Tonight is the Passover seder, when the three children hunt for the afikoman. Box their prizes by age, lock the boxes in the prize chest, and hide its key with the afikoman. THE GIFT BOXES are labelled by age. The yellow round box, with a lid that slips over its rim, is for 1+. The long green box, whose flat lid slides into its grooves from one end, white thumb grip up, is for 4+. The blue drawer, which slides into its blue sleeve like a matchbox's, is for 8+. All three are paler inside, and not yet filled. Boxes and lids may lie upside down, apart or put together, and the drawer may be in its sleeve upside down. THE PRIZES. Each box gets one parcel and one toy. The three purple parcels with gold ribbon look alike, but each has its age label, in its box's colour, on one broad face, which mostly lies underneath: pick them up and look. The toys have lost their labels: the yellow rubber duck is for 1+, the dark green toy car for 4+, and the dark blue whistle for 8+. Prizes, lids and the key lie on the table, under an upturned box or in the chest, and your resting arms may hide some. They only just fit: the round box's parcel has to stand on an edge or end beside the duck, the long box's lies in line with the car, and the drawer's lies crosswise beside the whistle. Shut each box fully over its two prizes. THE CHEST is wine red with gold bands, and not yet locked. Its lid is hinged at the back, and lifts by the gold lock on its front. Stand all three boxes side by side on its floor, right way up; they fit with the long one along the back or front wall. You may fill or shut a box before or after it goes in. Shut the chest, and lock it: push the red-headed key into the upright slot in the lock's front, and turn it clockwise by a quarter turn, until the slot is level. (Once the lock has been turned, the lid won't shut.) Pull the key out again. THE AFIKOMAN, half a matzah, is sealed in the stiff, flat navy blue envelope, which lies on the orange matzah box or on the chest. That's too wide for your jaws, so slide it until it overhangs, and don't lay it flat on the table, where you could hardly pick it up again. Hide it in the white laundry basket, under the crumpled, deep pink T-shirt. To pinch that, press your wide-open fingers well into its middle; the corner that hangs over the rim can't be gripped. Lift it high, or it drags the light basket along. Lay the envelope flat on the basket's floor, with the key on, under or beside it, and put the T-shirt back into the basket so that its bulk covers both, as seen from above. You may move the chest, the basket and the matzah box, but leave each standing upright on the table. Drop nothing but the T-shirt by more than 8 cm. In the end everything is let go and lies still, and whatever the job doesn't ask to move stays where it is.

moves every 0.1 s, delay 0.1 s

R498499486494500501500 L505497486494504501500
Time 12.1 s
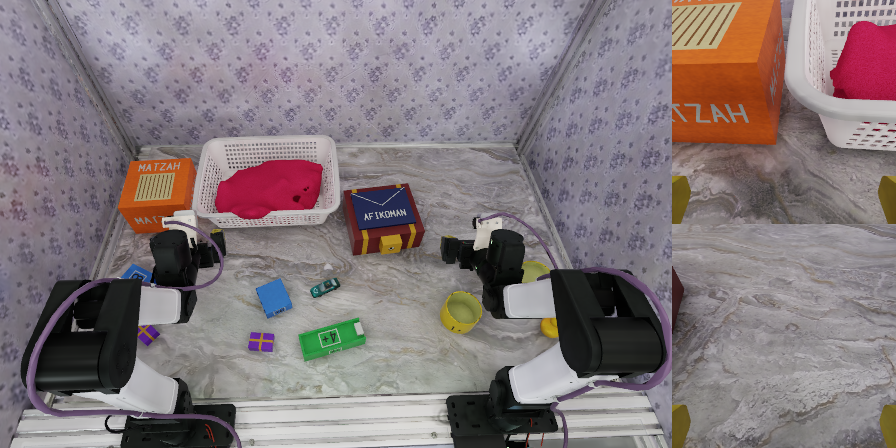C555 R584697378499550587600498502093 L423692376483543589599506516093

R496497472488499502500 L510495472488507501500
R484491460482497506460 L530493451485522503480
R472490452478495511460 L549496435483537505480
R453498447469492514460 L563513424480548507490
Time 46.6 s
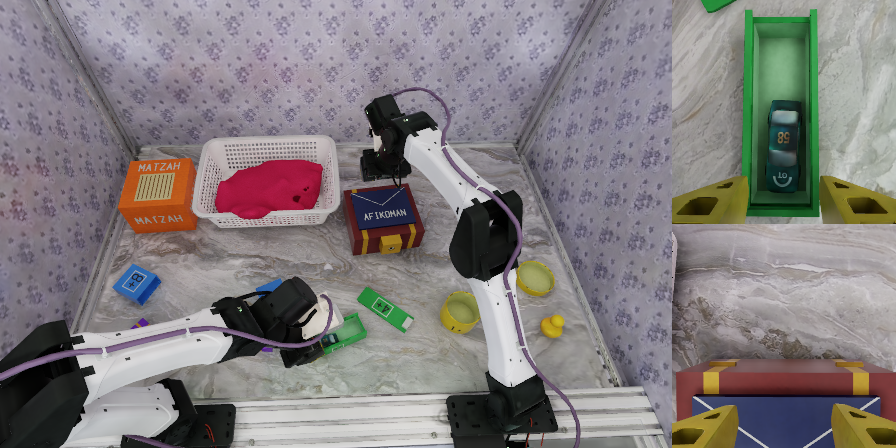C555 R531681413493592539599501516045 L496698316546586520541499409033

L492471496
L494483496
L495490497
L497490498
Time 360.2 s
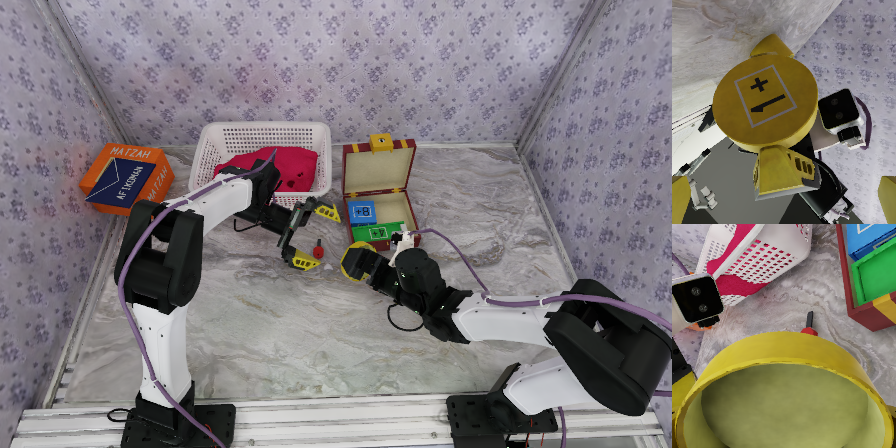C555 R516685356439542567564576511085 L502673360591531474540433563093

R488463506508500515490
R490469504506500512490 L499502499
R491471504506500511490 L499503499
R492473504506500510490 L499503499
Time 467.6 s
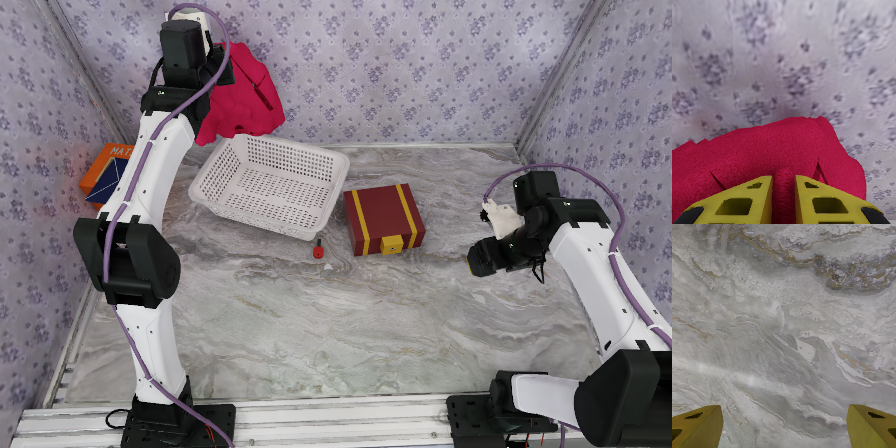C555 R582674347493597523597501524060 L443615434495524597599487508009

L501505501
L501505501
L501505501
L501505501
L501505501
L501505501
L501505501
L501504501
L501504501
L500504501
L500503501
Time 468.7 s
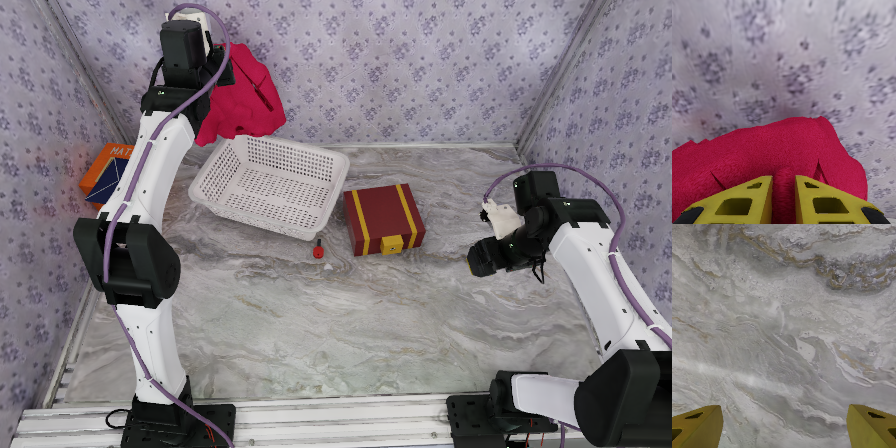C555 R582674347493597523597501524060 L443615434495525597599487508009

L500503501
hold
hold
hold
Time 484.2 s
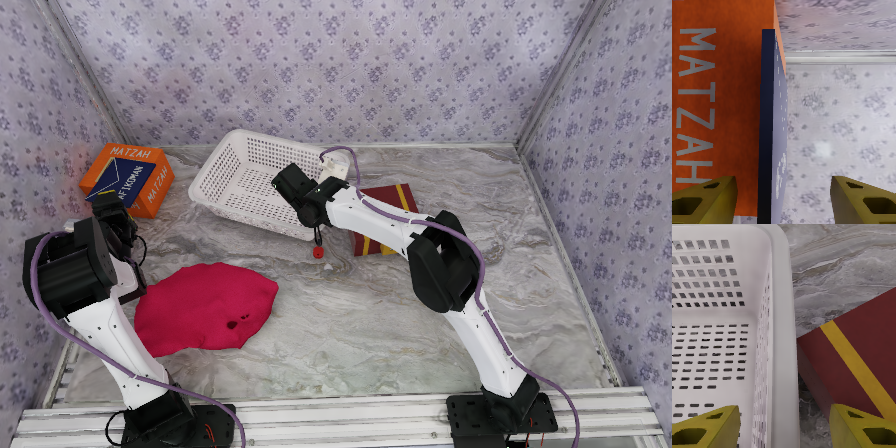C555 R504687399522567571595502468042 L377683395468505594498400505045

R500512499497497499490 L500512504495498498500
R500510499497498499490 L501513501495498498500
R500506500498498500490 L501513500495498498500
R500503501499499500490 L500513500495498498500
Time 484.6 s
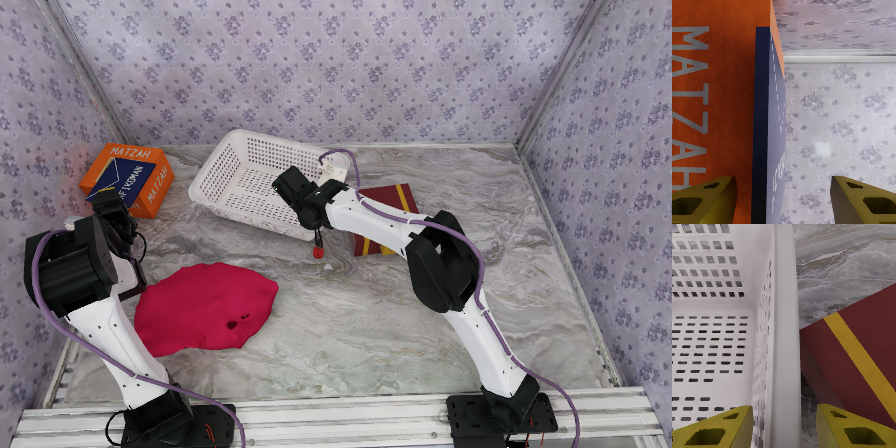C555 R503689399521568570595501470028 L376683396468505595498400505045

R501501501500500500490 L500512500495498498500
R503501500499500499490 L499511499496498498500
R504501499499501499491 L498508499497498499500
R504501499499501498492 L498504499
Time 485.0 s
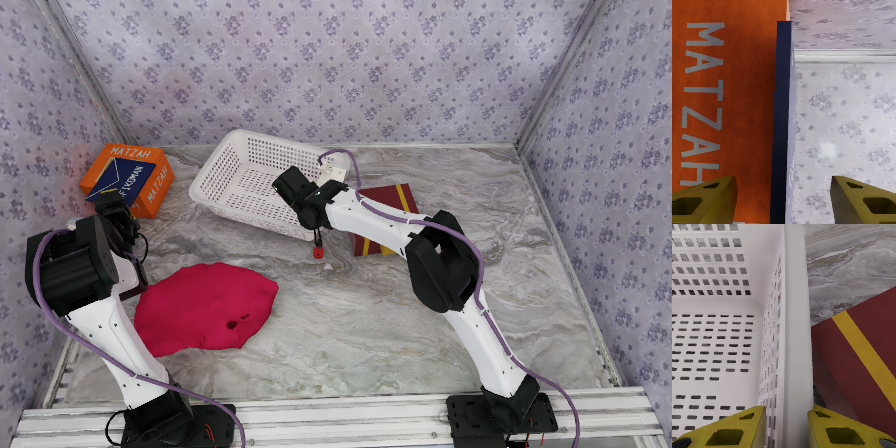C555 R503690399520568570596502471017 L377685396468508594497400507045

R504501499499501498495 L499502499
R504501499499501499495
R503501499499501499505
R503501499
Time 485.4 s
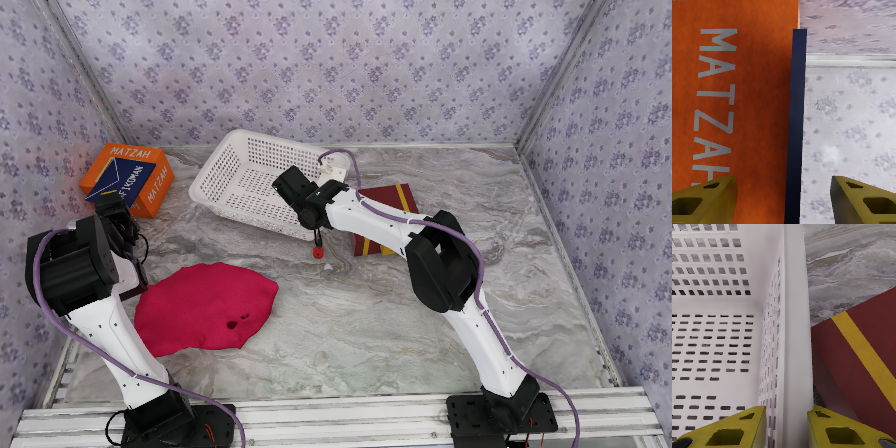C555 R503690399520568570596502471017 L376686396466510594496401509045

R503500500
R503500500
R503500500
R502500500
R502500499
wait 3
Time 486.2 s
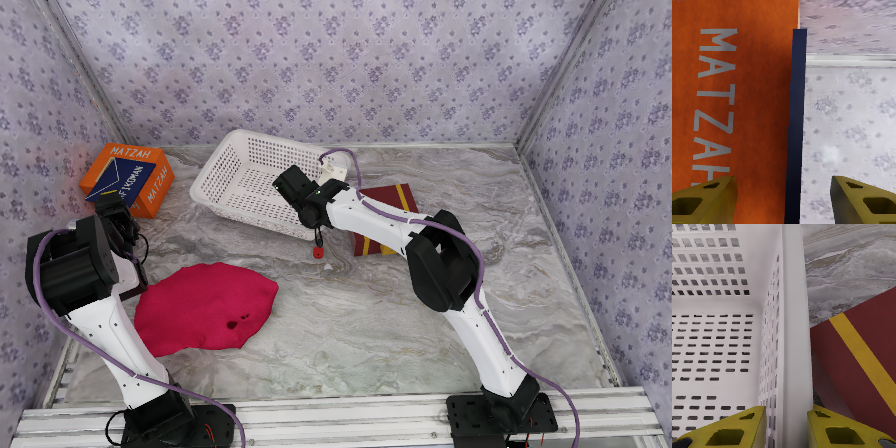C555 R503689399520569570595502470017 L376686396466510594496401509045

R496499508500494499500
R492498518500488498500
R489498525500484498500
R486498529501482499500
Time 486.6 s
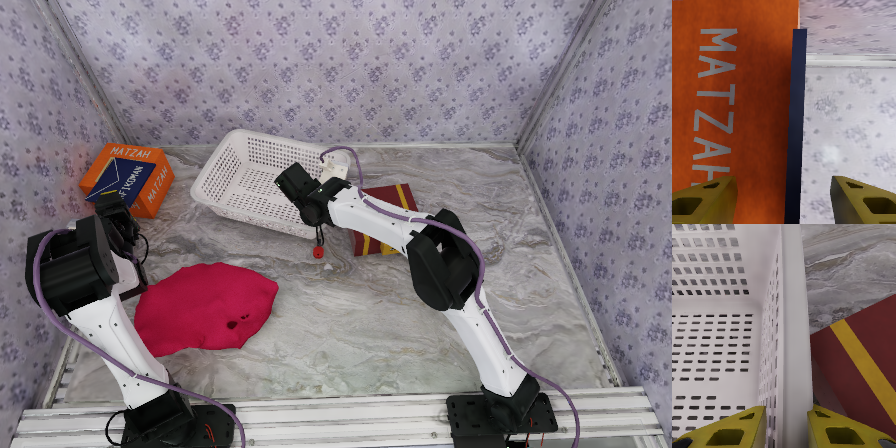C555 R504689401519569570596502472017 L376686396466510594496401509045

R482499529501481499500
R479499528501480499500
R477500527501479498500
R476500526501478498500
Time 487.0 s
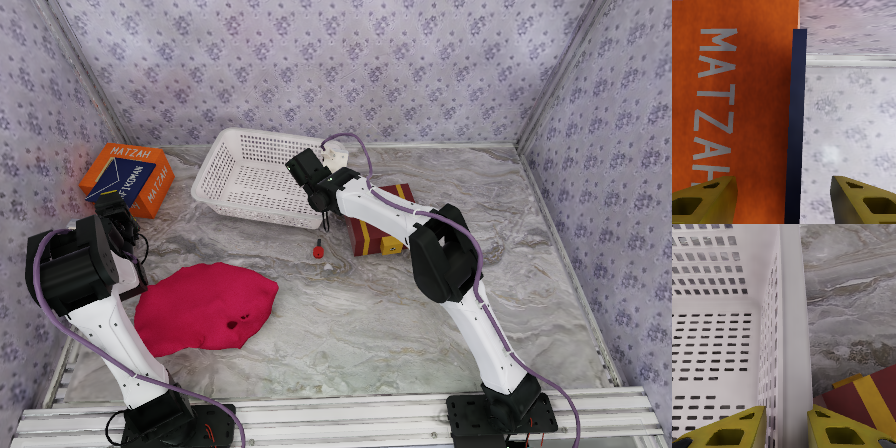C555 R504689410512570571598502482017 L376686396466510594496401509045

R477499524502480499500
R478499523502482499500
R479499514502485499500
R480499507502488499500
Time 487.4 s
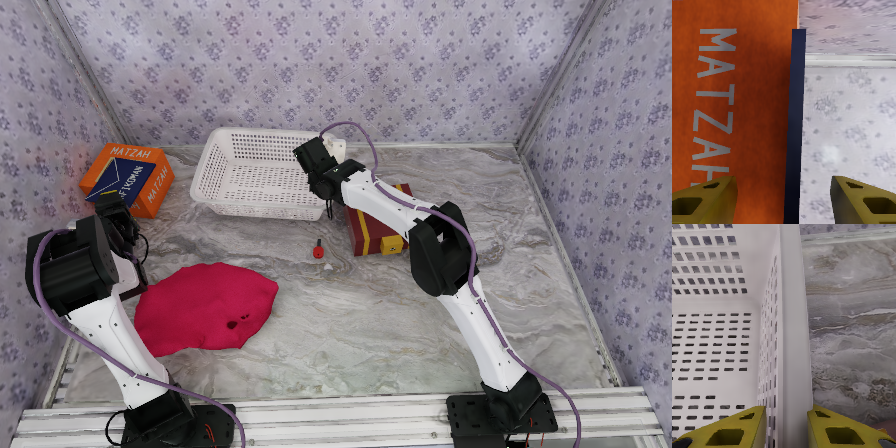C555 R502690418504570572600502493017 L376686396466510594496400509045

R482499501502490499528
R482499500502491499528
R482497501503492501517
R481491502504494504500
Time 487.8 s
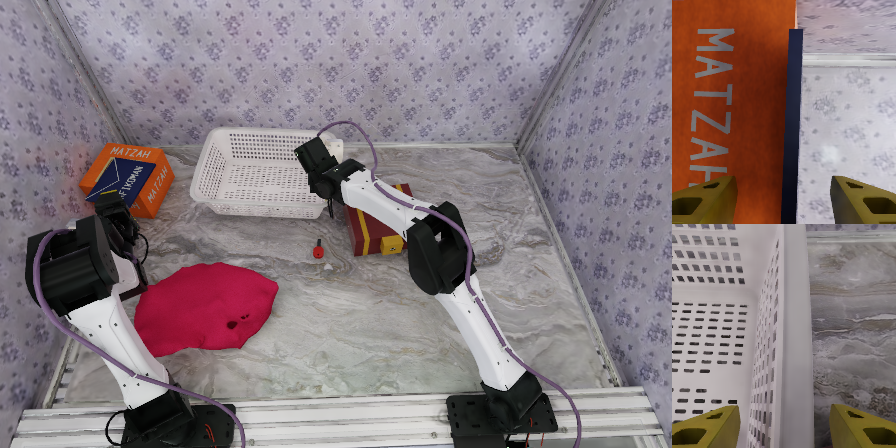C555 R502692419504571570600497498043 L376686396466509594496400509045

R483488504505496505500
R485488505505497506500
R487488504505498506500
R490489504505499505500
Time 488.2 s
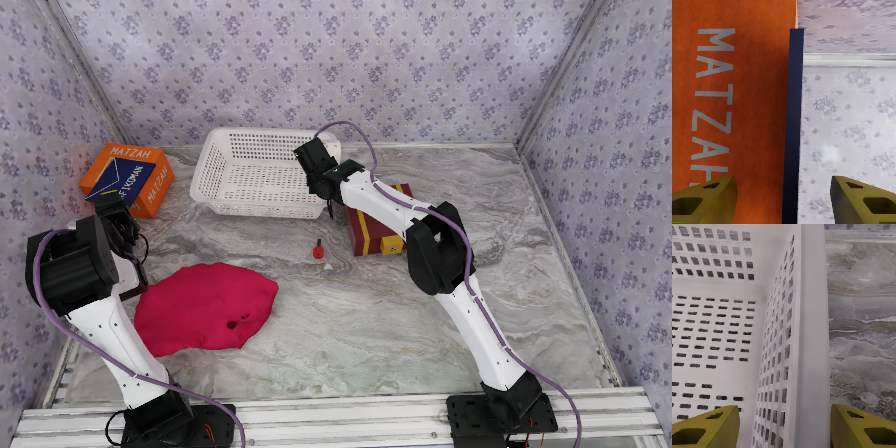C555 R500692419501571571600497501043 L376686396466510594496400509045

R495483492503500503500
R499476480
R500468472
R500453471503501503500
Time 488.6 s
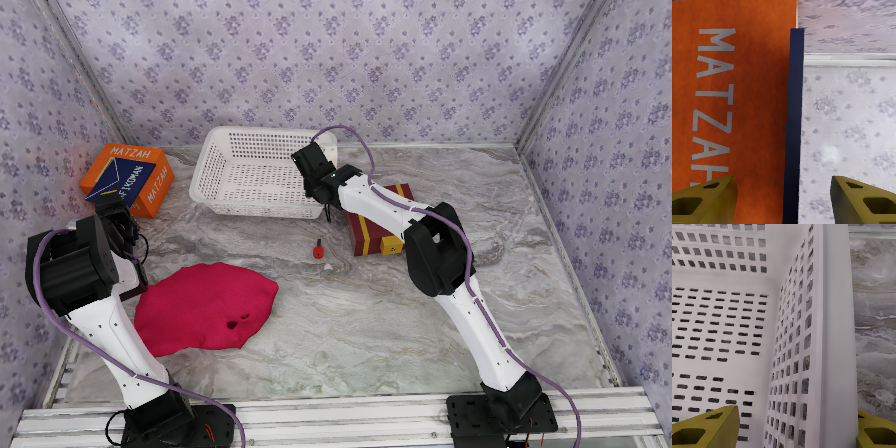C555 R498694417499571571600498503044 L376686396466510594496400509045

R502457481504503503500
R505466490503504503500
R509476496502505502500
R511482498502505501500
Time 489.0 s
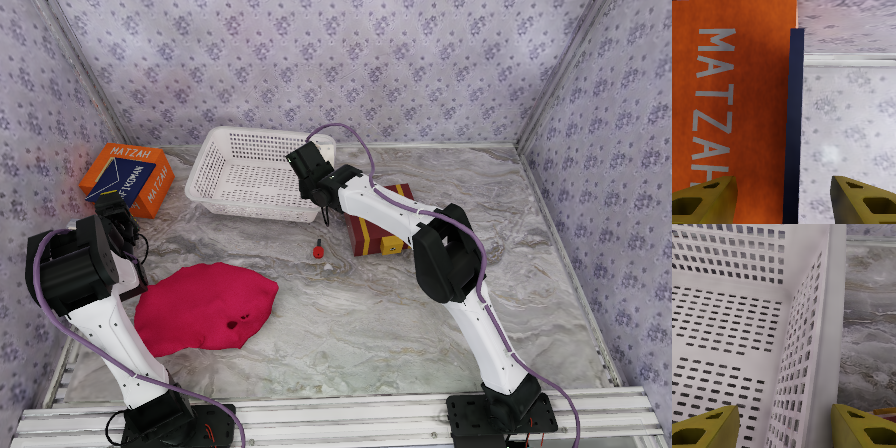C555 R495686411495570572600500506044 L376686396466510594496400509045

R511483498502505500500
R511483498502505500500
R510484497501504500500
R508487498501503500500
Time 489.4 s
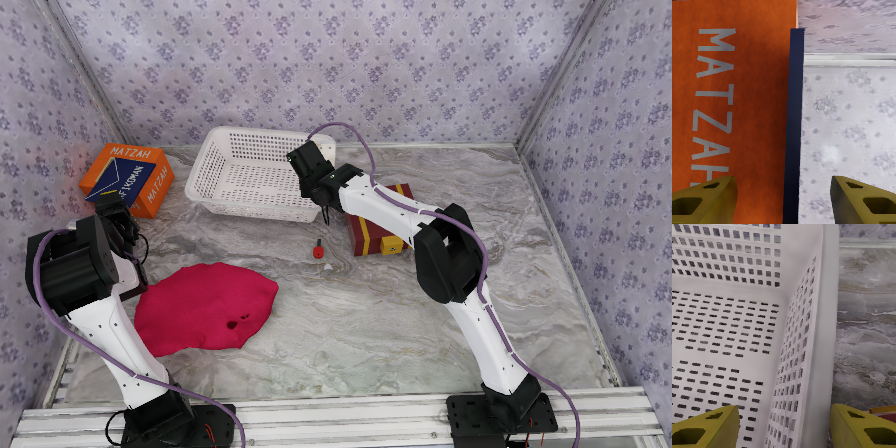C555 R496684411496569572600501504044 L376686396466510594496400509045

R506493499
R504501499
R503506499
R501506499
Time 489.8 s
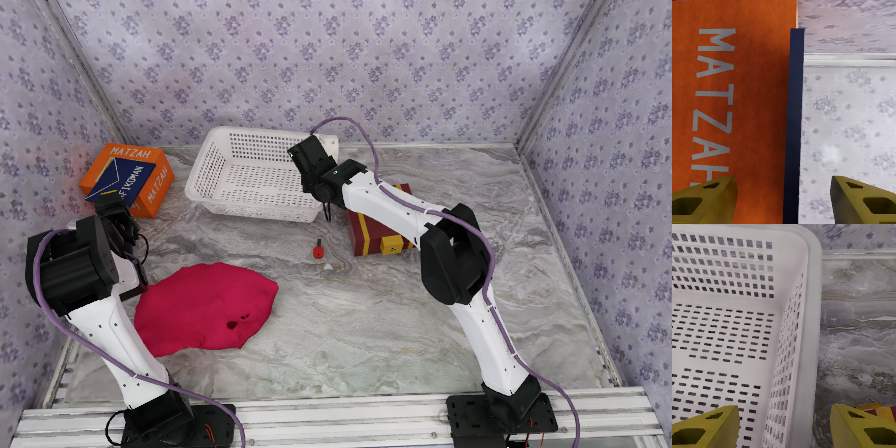C555 R498680410497568573600501502044 L376686396466510594496400509045

R500504500
R499502501
R499502501
R499502501
R499502501
R499502501
R499502501
R499502501
R499502500
R499502500
R499502500
R509502491497498498517 L500498500
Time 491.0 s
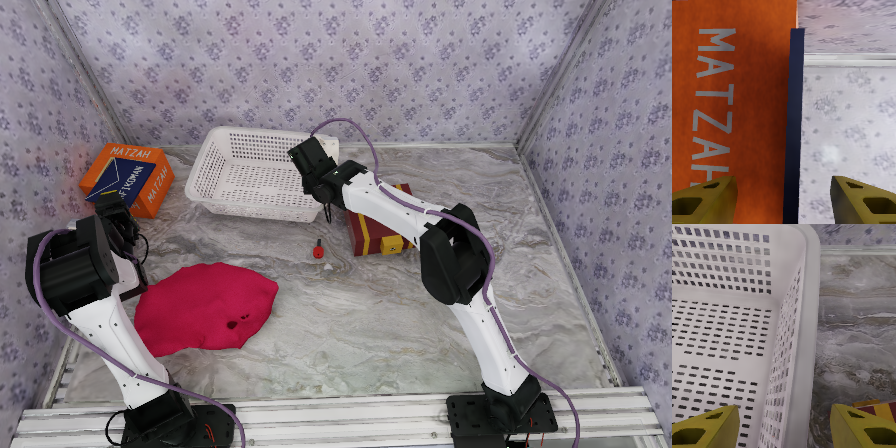C555 R498681410498568573600501502044 L376686396466510594496400509045

R520503482493497495517 L500497500
R538499466489495493508 L500497500500500500460
R551485458487494493500 L500497500500500500460
R562477451486493494500 L499497500500500500479
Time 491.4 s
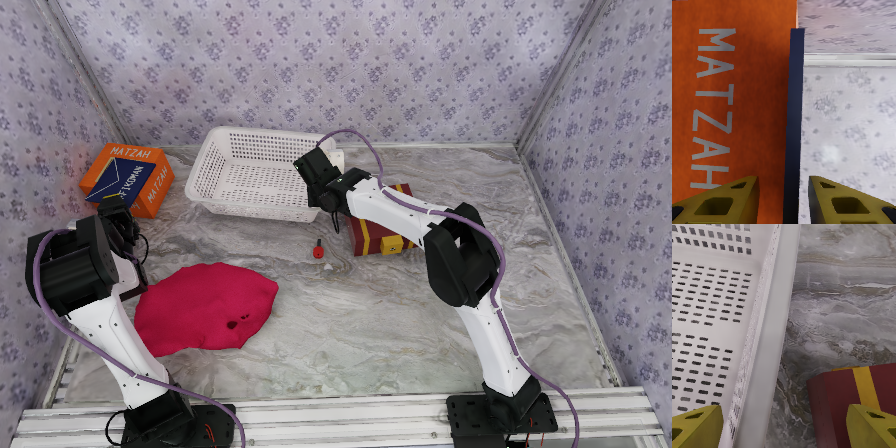C555 R505687403502575566600494504060 L376685396466508594497400508014

R567478449485493494500 L500503500498500499495
R567487446483492494500 L500503500498500499495
R563495444481491495500 L499503500498500499495
R562498442480490496500 L500503500
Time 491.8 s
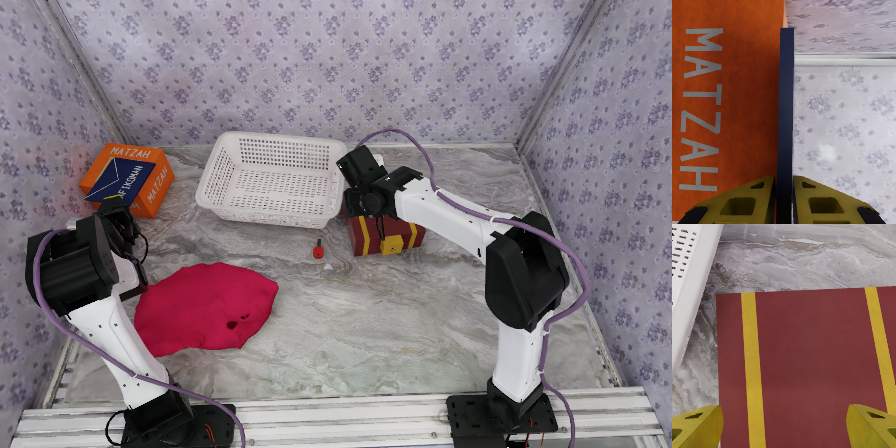C555 R525680390504581559599489508060 L376684396466507594498400507006

R561498440479489498500 L500503500
R561496438480489500500 L499499500497500498495
R560496437480488502500 L499495500496500498495
R559497436481487504500 L500490499495500498495
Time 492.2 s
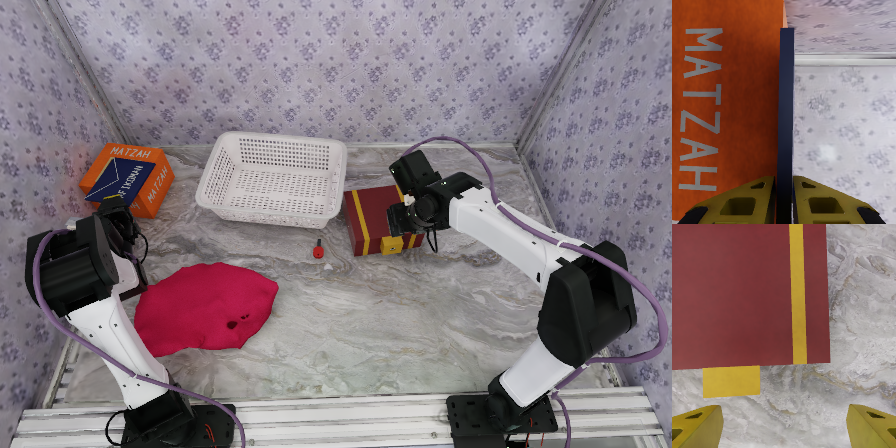C555 R550677373505590543598488515060 L376684396466508594497400508006

R557498436481486505500 L500487499496500498495
R553499438483487507500 L500475498497500499495
R550498440484488508500 L500464498
R538499452488492508500 L499454499502500501496
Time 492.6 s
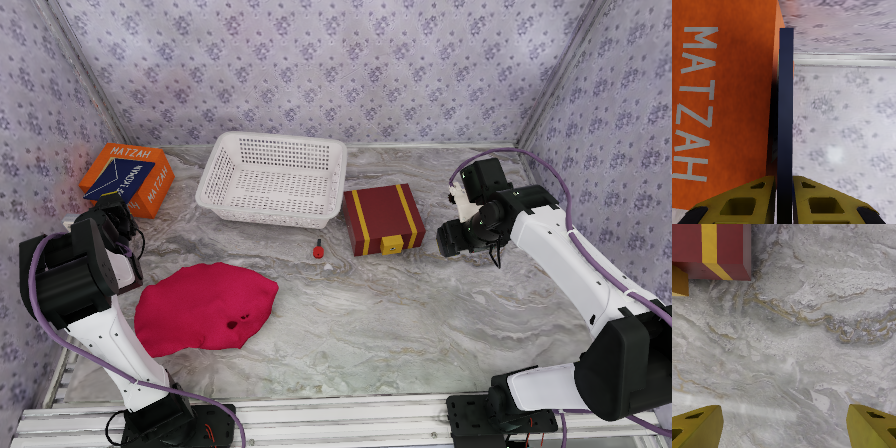C555 R573675358501595532598492519060 L377681395467515593494401514006

R527500463491495507500 L498445501507500503496
R508502475493494506500 L497452503509500504496
R498503483495494505500 L496460505509500504496
R492503488496494505500 L496467505509500504496
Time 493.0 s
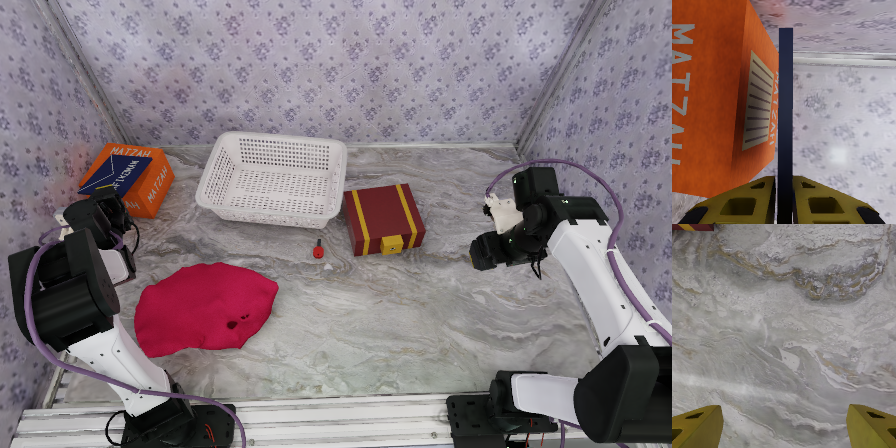C555 R584673350499596526598496520060 L378674394467518593492402517006

R492502489496496505500 L496469506509500504496
R493502490497497505500 L496466506510500505496
R493501490497497504500 L496464506511500505496
R495501492498498504500 L496466505510500505496
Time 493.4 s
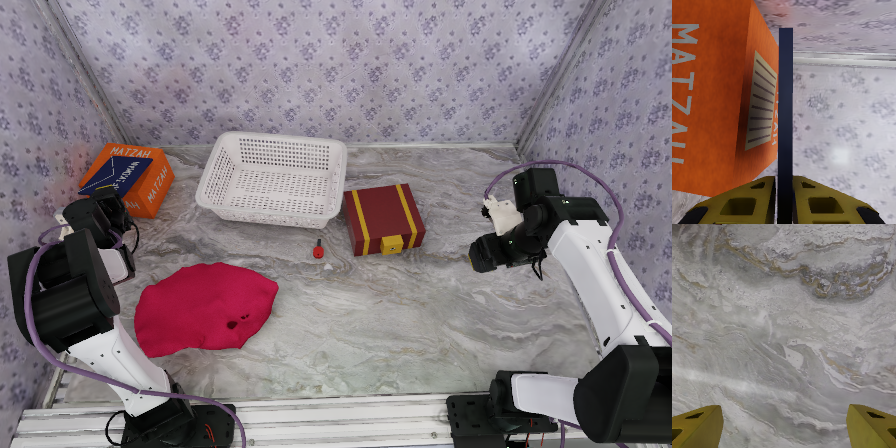C555 R584674350497597525597497523060 L378675394467520592492402518006

R497501494498499502500 L497471503509500504496
R498501497 L498479502507500504496
L499487501505500502496
L500494501503500501496
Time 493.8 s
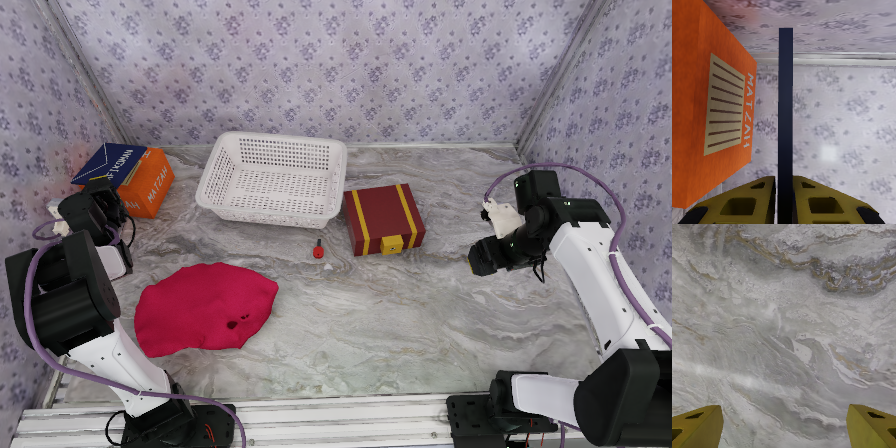C555 R583674348494597523597500524060 L377668395467513593495401512006

L500498500
hold
L500502500
L500504500
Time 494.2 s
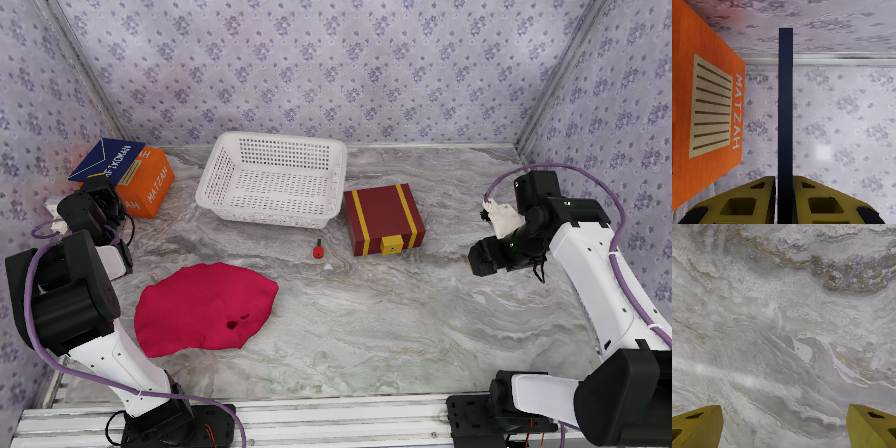C555 R583674347494597523597501524060 L377666395466509594497400508006

L500504500
L500504500
L500504500
L500504500
L500504500
L500504500
L519506503492511503496
L539509506486523506496
L558502509483534511496
L572491511484541513496
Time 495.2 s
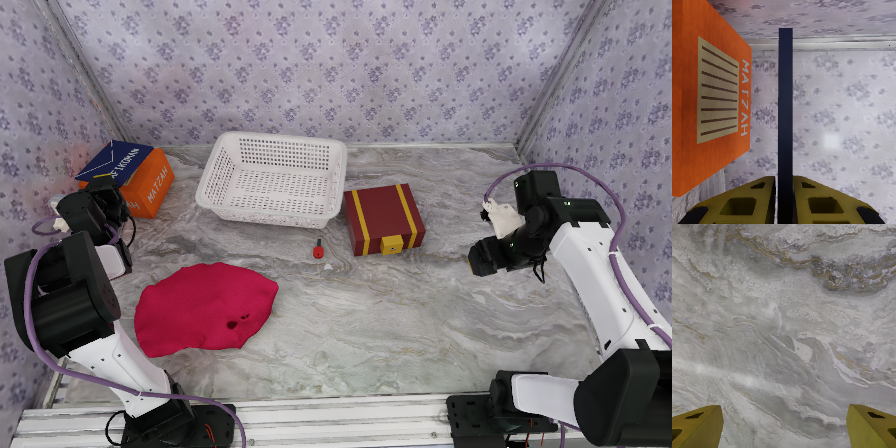C555 R583674347494597523597501524060 L379667396472512595498401512006

L580485511487545514496
L582488509488546514496
L580498506488545513496
L578505503487543513496
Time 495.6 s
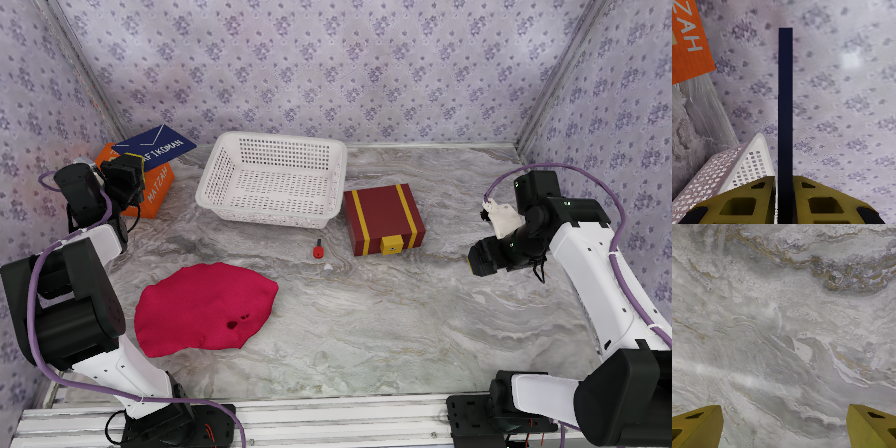C555 R583674347494597523597501524060 L401658403512520597521404517006

L573511501486540512496
L568518500485537511496
L561531499483534510496
L557542497481531510496
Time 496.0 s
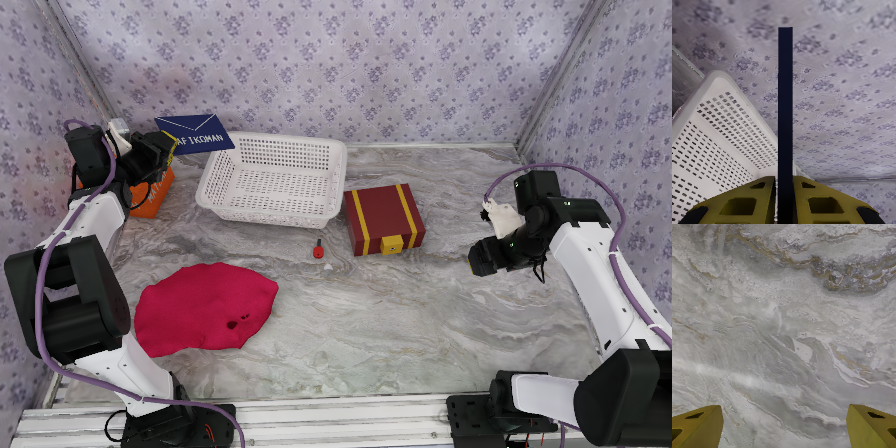C555 R583674347494597523597501524060 L421649408542527586541409508006

L556546495480531509496
L556542493481531509496
L555538493483531507496
L554536490484531506496
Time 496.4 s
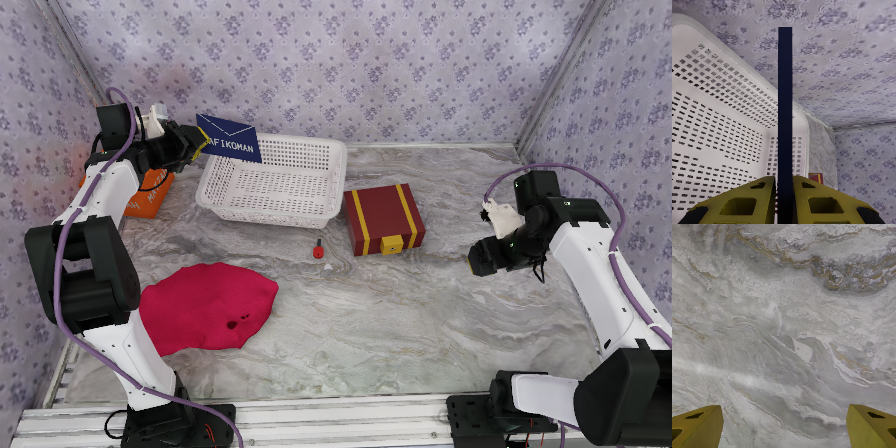C555 R583674347494597523597501524060 L437653413560541569554416503006

L551537489484529504496
L548536488485528502496
L545540490487526501496
L543543492488524500496
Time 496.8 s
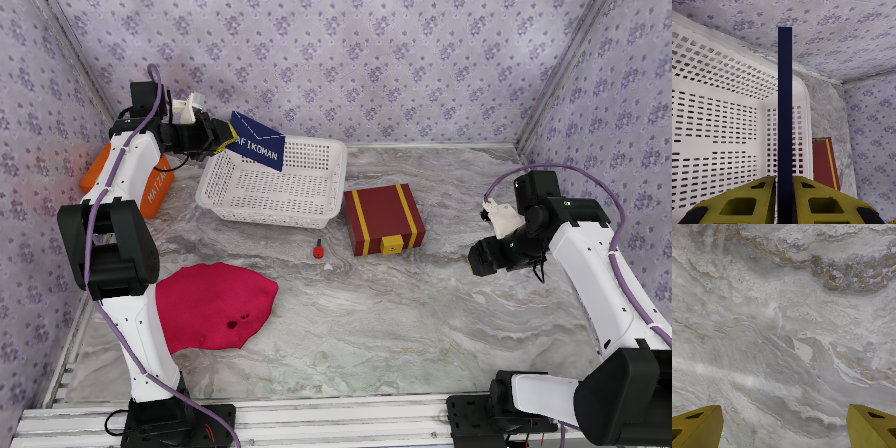C555 R583674347494597523597501524060 L451656417571548551560420491006

L536550492489519499496
L529554491490514498496
L520556485488509497496
L515555484488506497496
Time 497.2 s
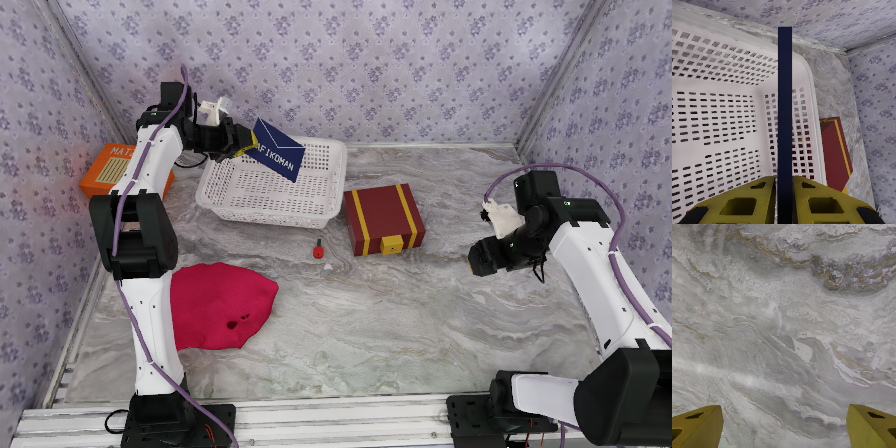C555 R583674347494597523597501524060 L459664420576551540561422483006

L511547485489505497496
L510534488491505497496
L509524490493505497496
L509523490493505497496
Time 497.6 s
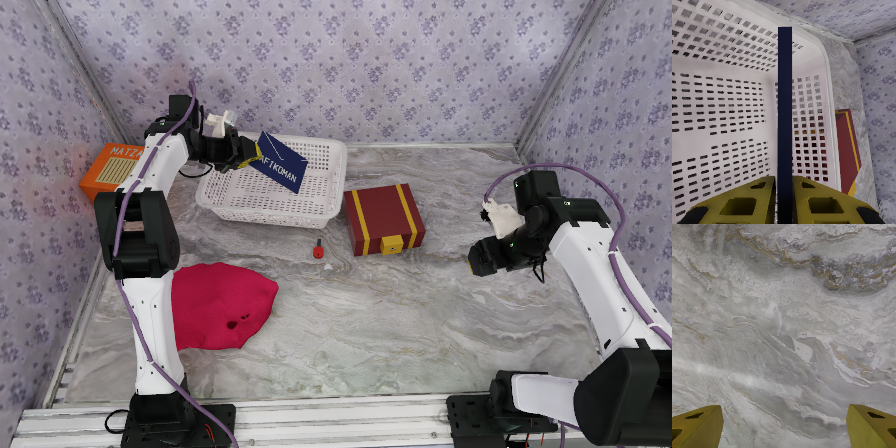C555 R583674347494597523597501524060 L460671419577552537560422486006

L509523489492504497496
L509523489492504497496
L509522490492504497496
L506518491493503497496
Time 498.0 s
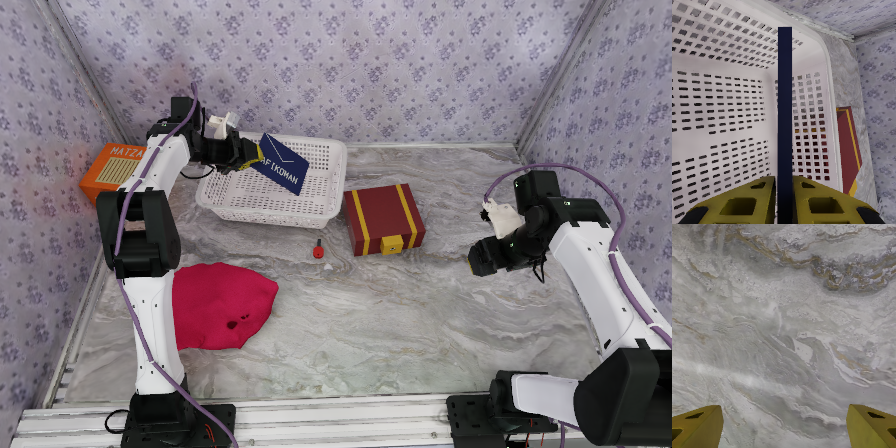C555 R583674347494597523597501524060 L462674418578552535559421485006

L503511492494502498496
L501503493496501499496
L500498496
L499498498
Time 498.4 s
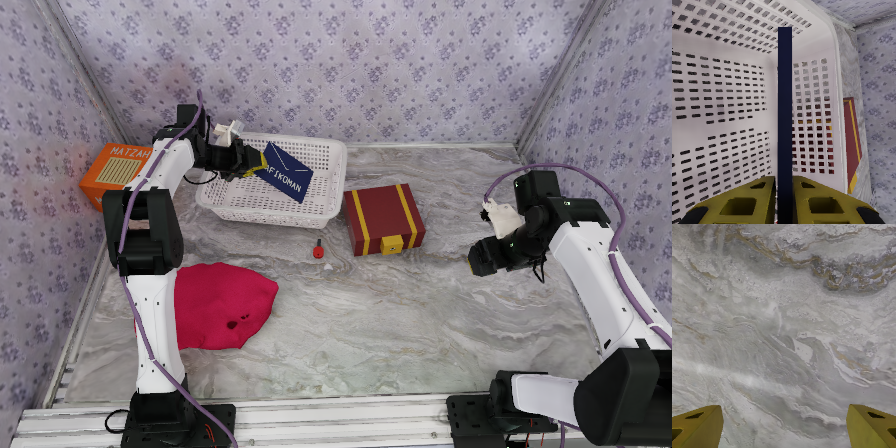C555 R583674347494597523597501524060 L463678417580552531557419487006

L499498499
L499497500
L499497501
L499497501
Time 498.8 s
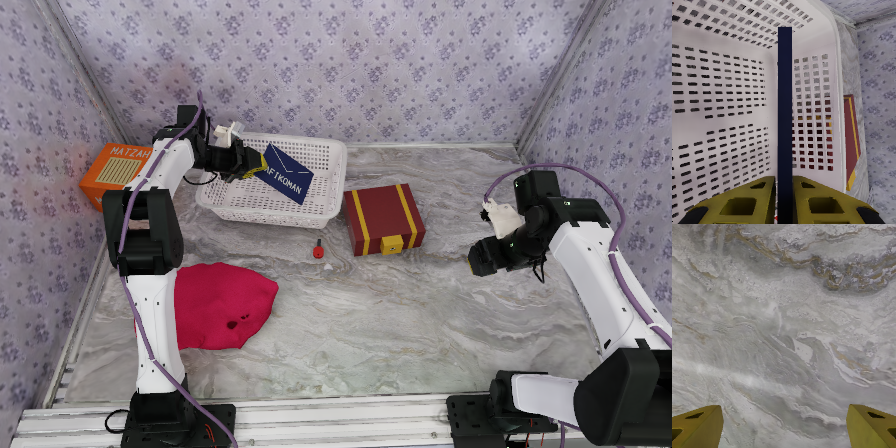C555 R583674347494597523597501524060 L463678416580552530557419489006

L499497502
L499497502
L499497502
L499497502
L499505504503499500496
L499514506504499500496
L499526505504499500496
L499534504503499500496
L499534504
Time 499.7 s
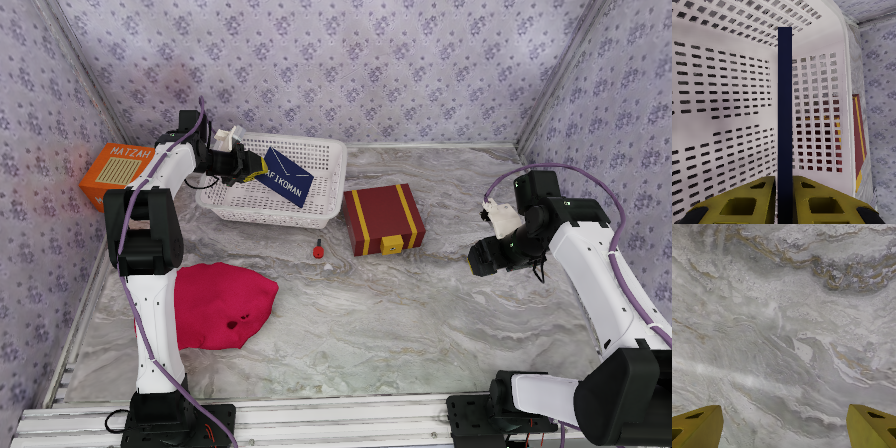C555 R583674347494597523597501524060 L463682415580552530557419488006

L499532505502499500496
L499529504
L500528502499499500496
L500522502
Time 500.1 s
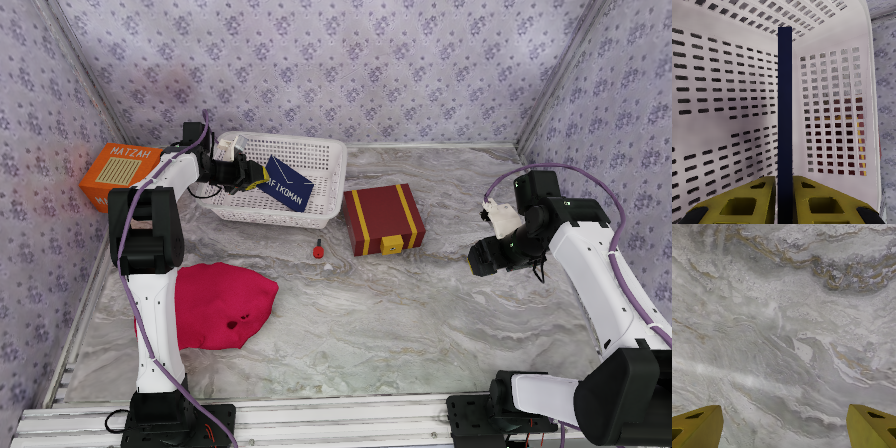C555 R583674347494597523597501524060 L463689415580552531557419487006

L500516502
L500512502
L500511502
L500511502
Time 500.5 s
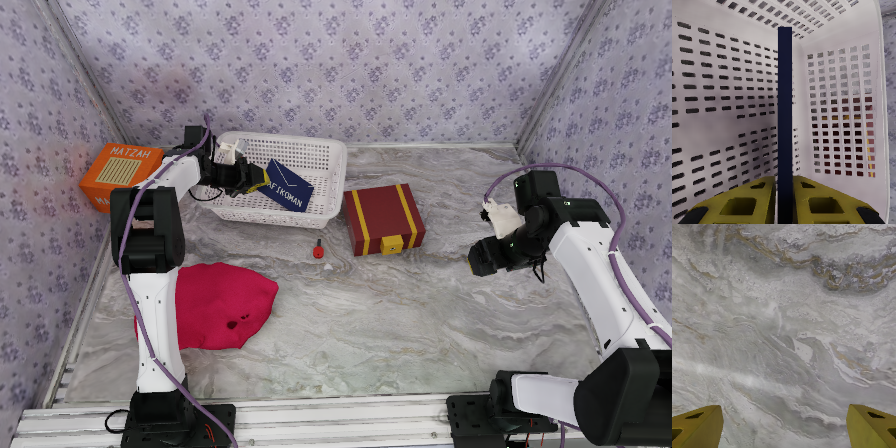C555 R583674347494597523597501524060 L463691415580552530557419488006

L500511501
L500510500
L500508500
L500504501
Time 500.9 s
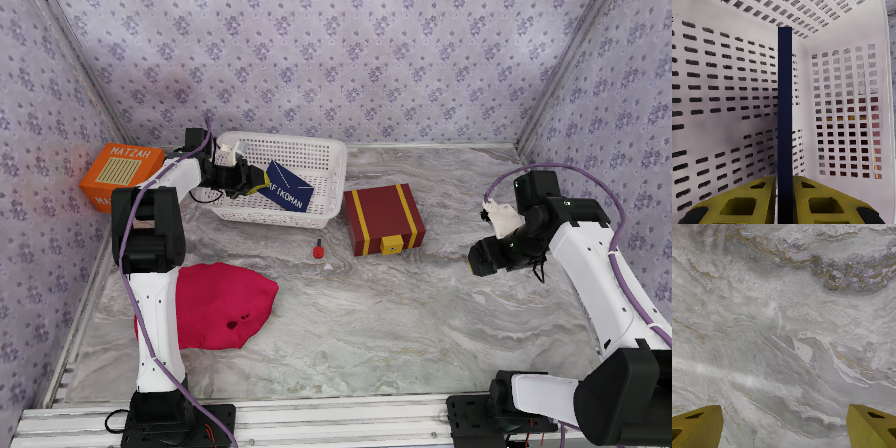C555 R583674347494597523597501524060 L463693416580552531557419487006

hold
hold
hold
hold
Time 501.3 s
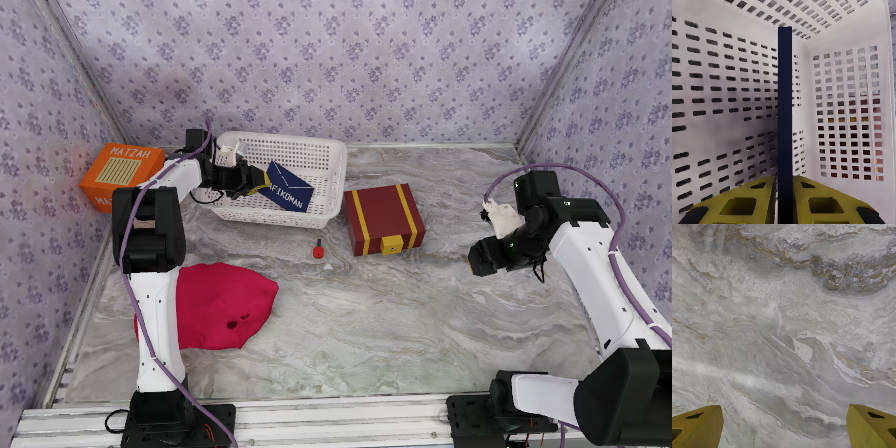C555 R583674347494597523597501524060 L463694416580551531557419488006

L500501500500500501518
L499501499500500501518
L499501499500500501514
hold
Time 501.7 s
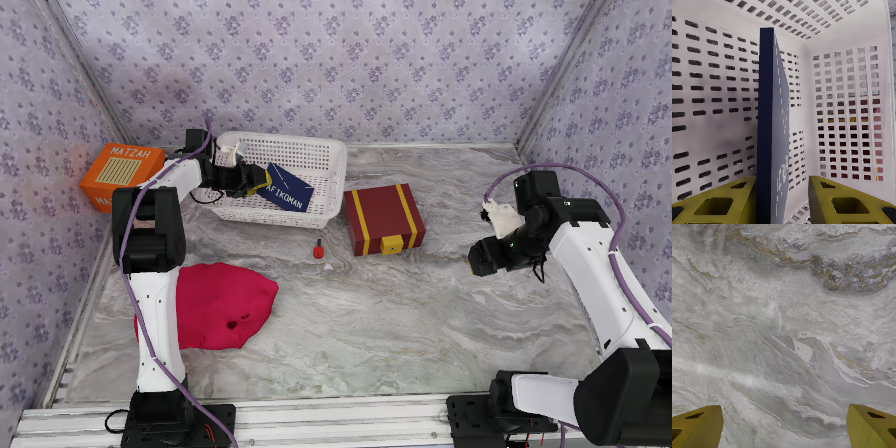C555 R583674347494597523597501524060 L463694416580551531557419488022

hold
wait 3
L495503498
L490506496500501501500
L486504493
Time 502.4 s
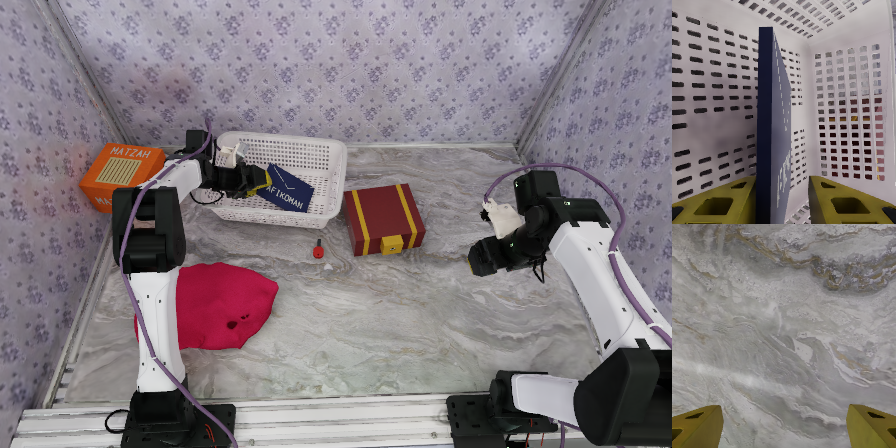C555 R583674347494597523597501524060 L463695415580552531557419489022

L483501492
L481495491498500500500
L479486492
L482477492498500499500
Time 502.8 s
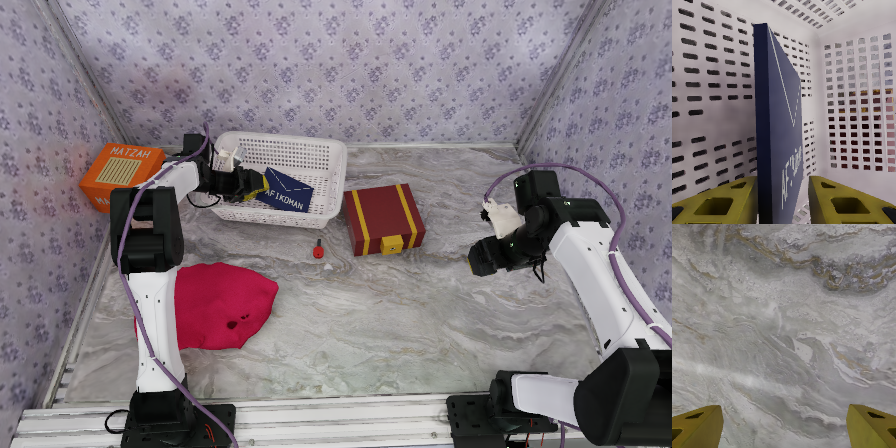C555 R583674348494597523597501524060 L461697414580553529558419488022

L485469493
L490451494499500498500
L492434495500500498500
L492414495
